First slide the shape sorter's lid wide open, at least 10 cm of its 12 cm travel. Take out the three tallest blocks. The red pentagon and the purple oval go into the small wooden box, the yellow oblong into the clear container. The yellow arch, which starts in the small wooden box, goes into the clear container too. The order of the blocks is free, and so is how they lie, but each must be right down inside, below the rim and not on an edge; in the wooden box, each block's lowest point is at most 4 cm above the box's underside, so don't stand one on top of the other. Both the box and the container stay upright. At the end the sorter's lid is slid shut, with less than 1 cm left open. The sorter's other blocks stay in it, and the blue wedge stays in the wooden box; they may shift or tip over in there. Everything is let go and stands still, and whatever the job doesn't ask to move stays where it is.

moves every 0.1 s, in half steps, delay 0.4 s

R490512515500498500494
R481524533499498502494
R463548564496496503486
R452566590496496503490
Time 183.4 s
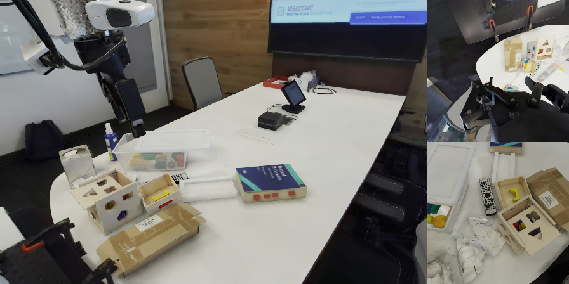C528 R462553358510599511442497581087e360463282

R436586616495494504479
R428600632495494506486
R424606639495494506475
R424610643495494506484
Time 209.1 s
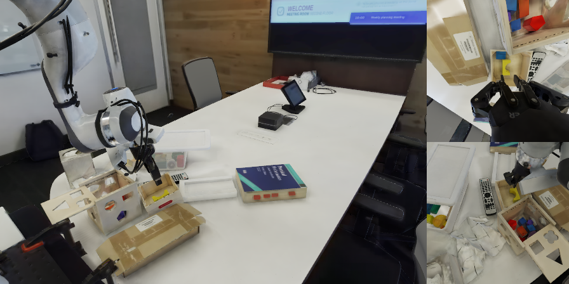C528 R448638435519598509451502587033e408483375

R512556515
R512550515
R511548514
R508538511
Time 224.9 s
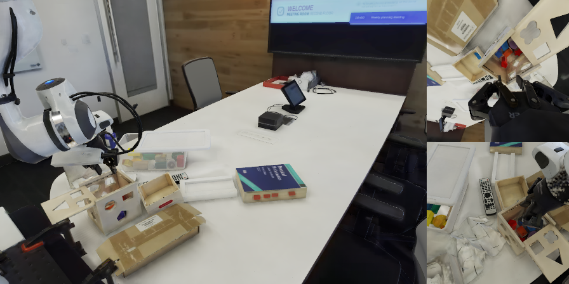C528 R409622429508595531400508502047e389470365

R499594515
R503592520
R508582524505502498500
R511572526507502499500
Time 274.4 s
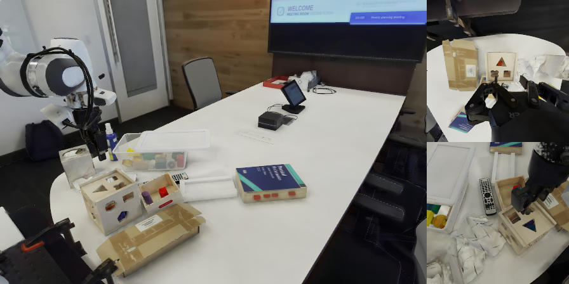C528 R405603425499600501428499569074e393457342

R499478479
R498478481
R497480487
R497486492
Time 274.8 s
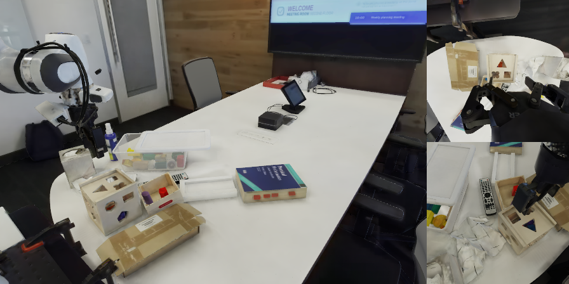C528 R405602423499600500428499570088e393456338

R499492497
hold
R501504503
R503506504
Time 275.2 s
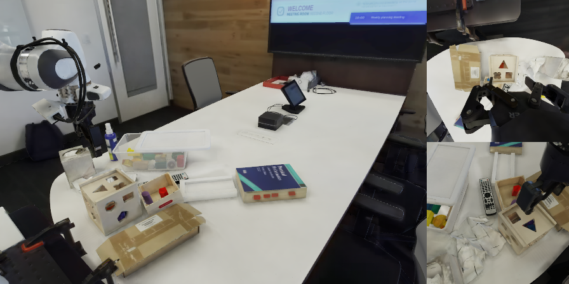C528 R405598420500600500429500571088e393455335

R503506504
R503506504
R503506504
R503506504
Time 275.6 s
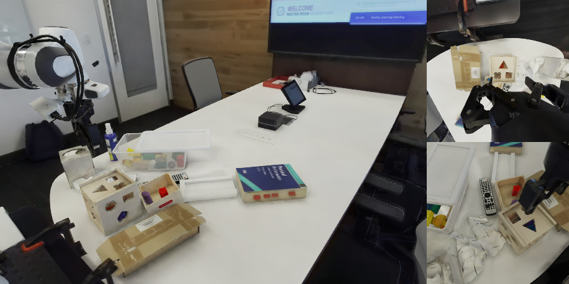C528 R405598420500600499429500571088e393454334

R503506504
R502504505
R502502505
R501500507
R501500507
R502500505
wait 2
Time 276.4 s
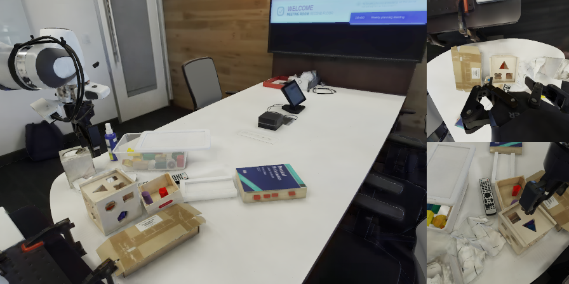C528 R405599420500600499429501571088e393454334

hold
hold
hold
hold
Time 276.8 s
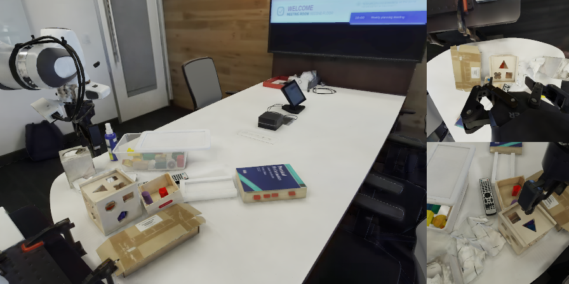C528 R405599420500600499429501571088e393454335

hold
hold
hold
hold
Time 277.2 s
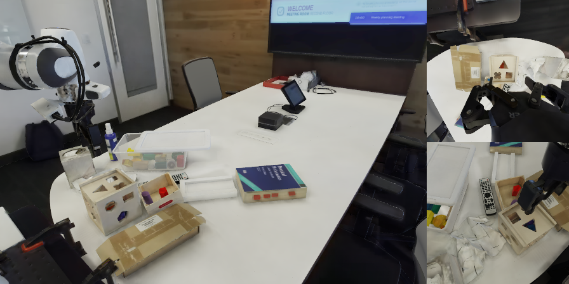C528 R405599420500600499429501571088e393454335

hold
hold
hold
hold
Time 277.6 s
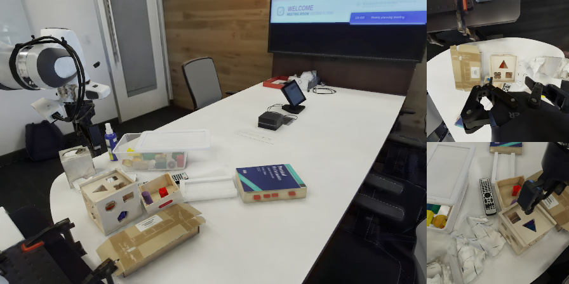C528 R405599421500600499429500571088e393454335

done
